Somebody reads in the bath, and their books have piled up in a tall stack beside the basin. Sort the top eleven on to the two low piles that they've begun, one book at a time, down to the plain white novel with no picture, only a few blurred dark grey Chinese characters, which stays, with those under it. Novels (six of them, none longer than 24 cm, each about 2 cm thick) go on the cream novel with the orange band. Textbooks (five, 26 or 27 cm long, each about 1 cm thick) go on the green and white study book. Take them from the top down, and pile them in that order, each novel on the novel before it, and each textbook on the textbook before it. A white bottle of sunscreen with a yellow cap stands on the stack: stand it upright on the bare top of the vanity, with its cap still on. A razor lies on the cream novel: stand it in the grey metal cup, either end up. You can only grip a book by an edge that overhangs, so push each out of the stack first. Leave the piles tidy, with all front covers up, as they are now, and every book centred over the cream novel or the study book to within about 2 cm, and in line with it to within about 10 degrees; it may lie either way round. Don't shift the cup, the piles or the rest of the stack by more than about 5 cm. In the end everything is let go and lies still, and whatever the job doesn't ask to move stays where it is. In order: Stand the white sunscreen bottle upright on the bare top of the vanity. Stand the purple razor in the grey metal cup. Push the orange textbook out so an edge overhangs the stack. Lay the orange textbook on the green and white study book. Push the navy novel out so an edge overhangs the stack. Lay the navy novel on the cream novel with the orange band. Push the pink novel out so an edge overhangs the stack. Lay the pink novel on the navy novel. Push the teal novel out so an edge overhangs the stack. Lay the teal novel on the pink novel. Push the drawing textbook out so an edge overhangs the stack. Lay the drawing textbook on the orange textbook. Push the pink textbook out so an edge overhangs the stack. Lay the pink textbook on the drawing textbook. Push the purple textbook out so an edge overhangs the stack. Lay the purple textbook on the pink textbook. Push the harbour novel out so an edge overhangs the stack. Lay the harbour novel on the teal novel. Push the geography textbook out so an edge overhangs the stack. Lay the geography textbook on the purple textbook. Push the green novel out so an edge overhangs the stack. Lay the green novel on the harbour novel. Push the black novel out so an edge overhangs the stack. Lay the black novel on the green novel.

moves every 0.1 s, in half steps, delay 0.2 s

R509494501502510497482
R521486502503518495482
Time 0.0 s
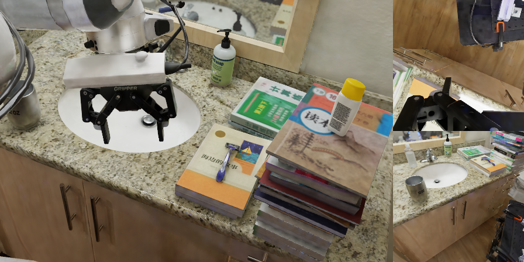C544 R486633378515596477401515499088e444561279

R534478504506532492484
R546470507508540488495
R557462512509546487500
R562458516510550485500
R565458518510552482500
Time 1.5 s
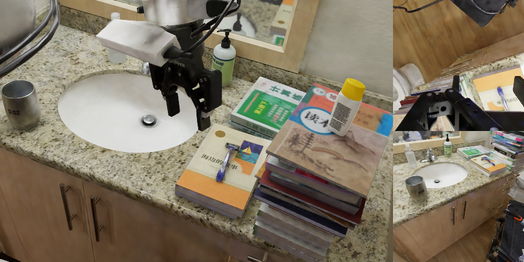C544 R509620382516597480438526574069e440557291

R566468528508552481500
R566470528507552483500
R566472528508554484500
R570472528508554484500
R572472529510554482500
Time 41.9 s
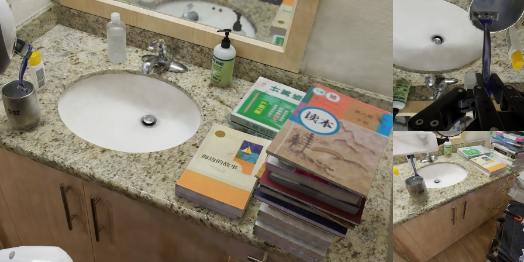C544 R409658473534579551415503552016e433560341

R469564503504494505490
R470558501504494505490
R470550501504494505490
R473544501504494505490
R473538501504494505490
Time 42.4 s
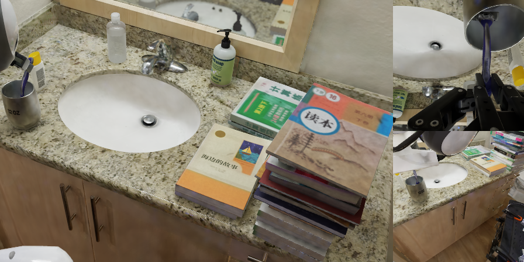C544 R408667473534579551415503552016e432562345

R473534501504494505490
R473534501502494504490
R472534503502494504490
R472534503502492504490
R472528503504492505490
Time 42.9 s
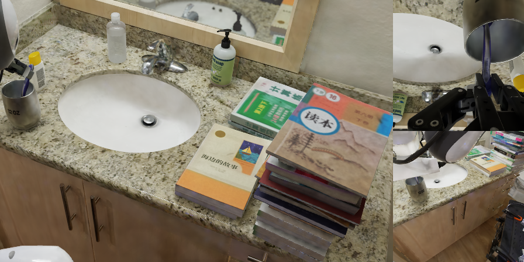C544 R408671472534579551415503552016e432563347

R473524504504494505490
R474518502504494505490
R474516502504494505490
R474516502504494505490
R474516502501494506490
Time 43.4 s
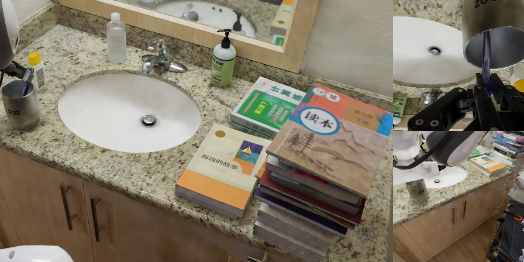C544 R408672472534579551415503552016e431563348

R480514501501494506490
R486510503
R493504503
hold
hold
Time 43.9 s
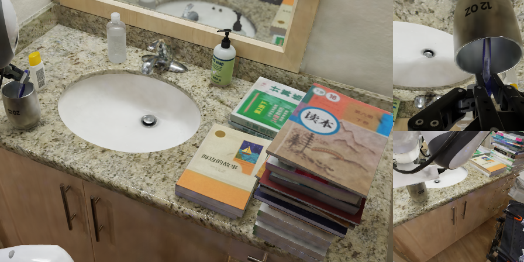C544 R404674472530579553413500549016e431564348

hold
hold
R502498501501500498540
R502498501501500498540
R502498501500500500540
R500498500500502500534
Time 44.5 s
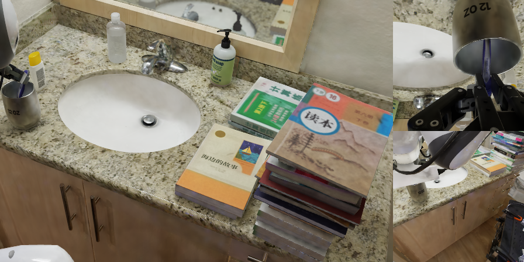C544 R404674472530579553413500549026e431564349

R500498500500502500524
R500498500498502499515
R500498500498500499505
hold
hold
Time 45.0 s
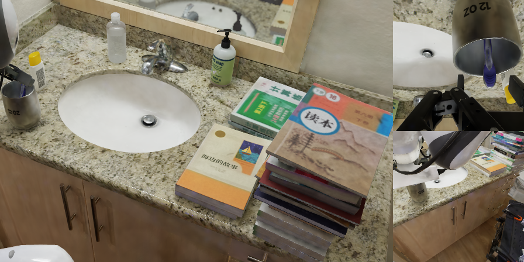C544 R404674472530579553413500549060e431564349

hold
hold
hold
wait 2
R499492494
R495484489
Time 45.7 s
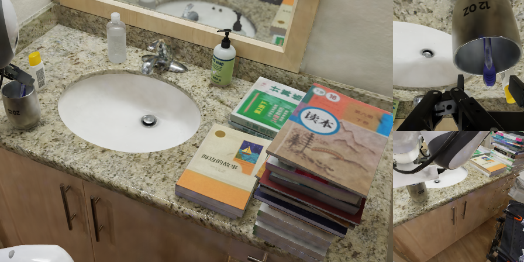C544 R404674472530579553413501549060e431564348

R489448473
R484414460
R521396451500506500500
R564394445499512502500
R597420450496514502500
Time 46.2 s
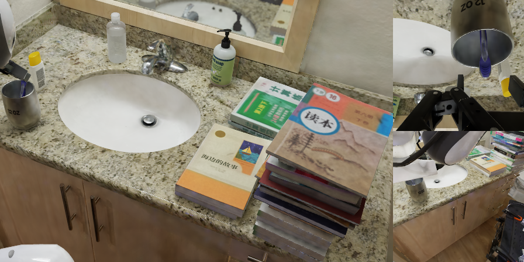C544 R402665471531579552413501550060e432562344

R612448455495514504500
R614470464495512504500
R587486472496508502500
R582488476498508503500
R581486477498510503500
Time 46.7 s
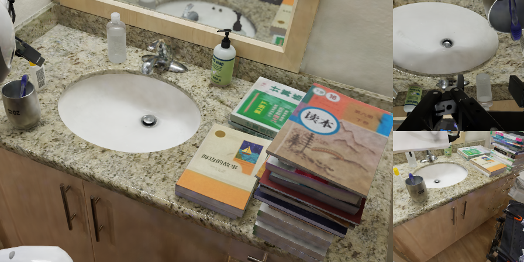C544 R419653466534581547418501558060e437557333

R591482477497510505500
R577484480498508503500
R581482477498510503500
R583482477498510503500
R592480475496512502500
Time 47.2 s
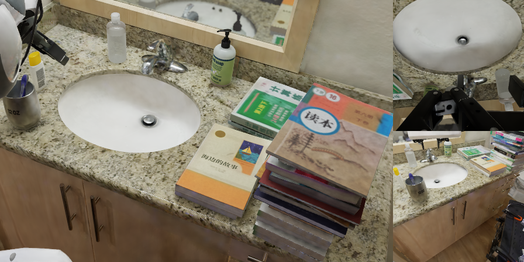C544 R433650464536583544422501563060e440556329

R578482478498510503500
R579482476498510503500
R582482476498510503500
R592480475496512502500
R578484478496510502500
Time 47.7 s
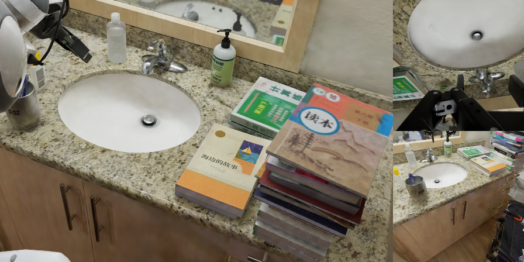C544 R447646463537584539426501568060e442556325

R580484479496510502500
R582482479496512502500
R591478480496514502500
R578480485499512502500
R581478487499512502500
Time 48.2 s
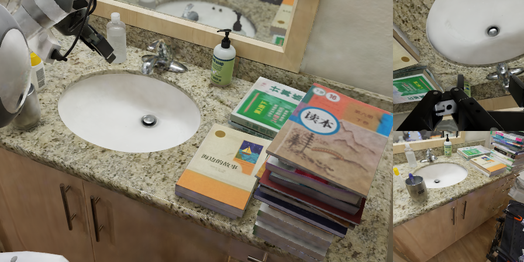C544 R462643459538586534432502573060e444555323

R584478487498512503500
R594476486496514502500
R580478489497512501500
R580478489497512501500
R583480489496514502500
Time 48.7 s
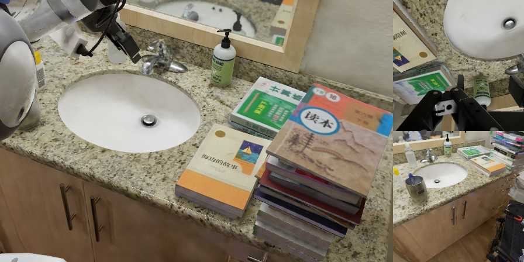C544 R477639457539587529437502578060e446555322

R594480486496516502500
R582482490496512502500
R585484492496514502500
R588486492496514502500
R598486491494516501500
